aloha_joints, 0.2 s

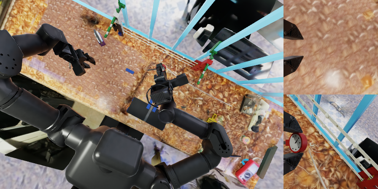R joints 94 -143 -82 -131 -140 -44 -70, 478 1 174, 59 22 -78, -38 -77 -51, 44. L joints 20 142 -33 -112 17 -33 -13, 278 410 79, 2 -23 -97, -86 49 -13, 35. Camera 295 32 996, -1 -1 -100, 52 -86 0
[0.343, 2.481, -0.581, -1.954, 0.289, -0.569, -0.227, 0.34, 1.634, -2.488, -1.432, -2.287, -2.437, -0.760, -1.217, 0.42]

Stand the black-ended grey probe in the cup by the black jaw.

[0.336, 2.467, -0.599, -1.922, 0.228, -0.600, -0.214, 0.35, 1.573, -2.490, -1.375, -2.286, -2.417, -0.748, -1.205, 0.00]
